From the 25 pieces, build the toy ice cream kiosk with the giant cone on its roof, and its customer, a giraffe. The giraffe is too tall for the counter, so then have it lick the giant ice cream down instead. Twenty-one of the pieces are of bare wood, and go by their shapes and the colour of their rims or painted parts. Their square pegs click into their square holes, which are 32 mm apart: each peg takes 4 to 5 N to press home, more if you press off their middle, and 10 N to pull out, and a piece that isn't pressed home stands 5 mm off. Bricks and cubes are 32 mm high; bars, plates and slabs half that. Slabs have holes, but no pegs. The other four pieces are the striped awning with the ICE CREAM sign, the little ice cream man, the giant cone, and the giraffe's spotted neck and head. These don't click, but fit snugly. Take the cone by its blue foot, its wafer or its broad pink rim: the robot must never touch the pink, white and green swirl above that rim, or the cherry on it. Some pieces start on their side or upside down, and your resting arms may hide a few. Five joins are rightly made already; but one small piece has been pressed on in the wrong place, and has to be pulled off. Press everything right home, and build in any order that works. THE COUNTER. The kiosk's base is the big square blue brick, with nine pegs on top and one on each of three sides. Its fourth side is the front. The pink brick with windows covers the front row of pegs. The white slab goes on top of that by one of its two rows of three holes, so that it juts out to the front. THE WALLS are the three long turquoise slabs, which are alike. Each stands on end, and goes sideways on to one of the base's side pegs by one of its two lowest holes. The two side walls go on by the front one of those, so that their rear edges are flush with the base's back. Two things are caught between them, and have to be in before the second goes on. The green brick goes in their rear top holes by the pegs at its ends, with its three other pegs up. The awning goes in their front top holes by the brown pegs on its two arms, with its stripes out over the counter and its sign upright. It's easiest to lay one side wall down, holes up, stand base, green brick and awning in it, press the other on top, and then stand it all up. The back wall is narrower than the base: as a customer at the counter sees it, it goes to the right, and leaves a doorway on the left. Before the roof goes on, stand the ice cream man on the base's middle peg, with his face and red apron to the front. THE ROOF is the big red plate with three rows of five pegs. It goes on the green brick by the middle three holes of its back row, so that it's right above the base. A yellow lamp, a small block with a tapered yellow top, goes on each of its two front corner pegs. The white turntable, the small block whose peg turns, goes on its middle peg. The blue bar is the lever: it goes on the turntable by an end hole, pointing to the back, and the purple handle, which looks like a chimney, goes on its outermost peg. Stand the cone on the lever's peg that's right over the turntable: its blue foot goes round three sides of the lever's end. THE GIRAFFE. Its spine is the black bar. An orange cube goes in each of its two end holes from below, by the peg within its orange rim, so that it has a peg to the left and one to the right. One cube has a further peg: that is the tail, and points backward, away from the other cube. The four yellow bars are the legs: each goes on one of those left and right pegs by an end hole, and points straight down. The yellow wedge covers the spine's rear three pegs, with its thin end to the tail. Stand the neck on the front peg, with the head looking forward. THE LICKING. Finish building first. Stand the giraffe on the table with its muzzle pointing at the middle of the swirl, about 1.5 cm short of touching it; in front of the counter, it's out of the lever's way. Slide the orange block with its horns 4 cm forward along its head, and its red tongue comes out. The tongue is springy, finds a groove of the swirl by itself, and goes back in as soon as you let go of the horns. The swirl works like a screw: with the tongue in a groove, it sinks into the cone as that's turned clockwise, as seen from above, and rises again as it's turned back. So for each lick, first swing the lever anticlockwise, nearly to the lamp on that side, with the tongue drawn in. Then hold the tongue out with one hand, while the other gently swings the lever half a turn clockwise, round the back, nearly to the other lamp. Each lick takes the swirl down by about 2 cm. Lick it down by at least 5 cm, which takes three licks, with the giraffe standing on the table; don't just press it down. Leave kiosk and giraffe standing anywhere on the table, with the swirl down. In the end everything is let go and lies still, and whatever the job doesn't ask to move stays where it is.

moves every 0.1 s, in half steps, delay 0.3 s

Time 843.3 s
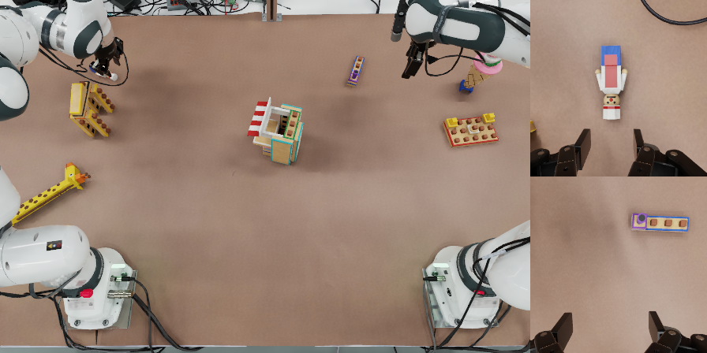C570 R599715418500600499528501596082e617603309 L355748442478597512549500587049e362623332

L476514500
L478510500
L480506498
L480502498
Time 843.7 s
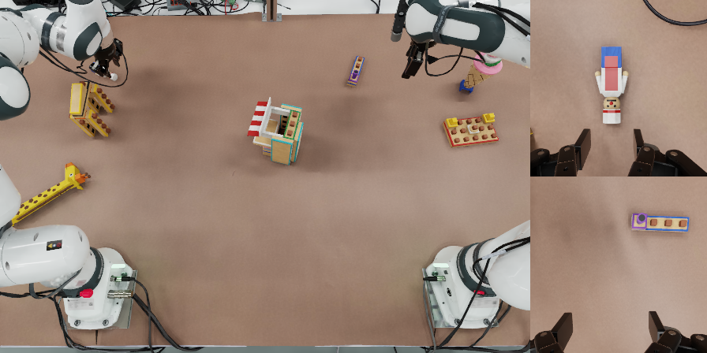C570 R599715418500600499528501596082e617603309 L354750442479597512548500588049e362624333

L480500498
L480498498
L480500498
L482500498
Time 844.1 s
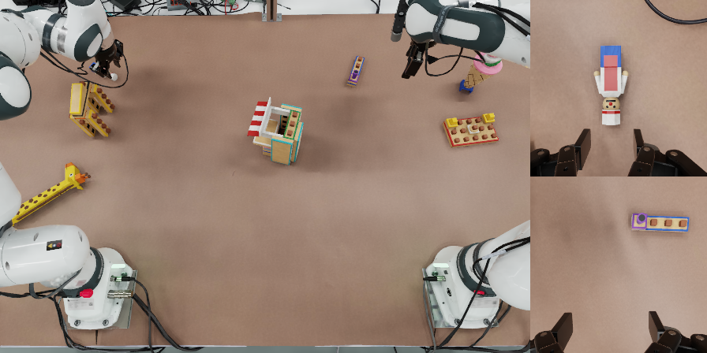C570 R599715418500600499528501596082e617603309 L354750442479597512548500588049e361625333

L486500498
L492500498
L496500498
L498500498
